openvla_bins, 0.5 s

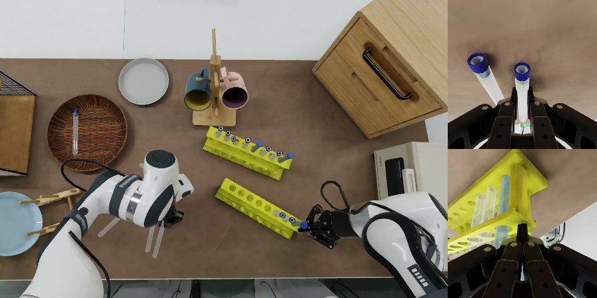R 242 248 769, -64 34 69, 34 93 -15, 0. L -205 251 846, -16 67 73, 97 25 -1, 14. Camera 897, 2 -16 -99

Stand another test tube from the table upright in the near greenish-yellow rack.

128 128 128 128 128 128 0 150 114 81 132 146 138 0
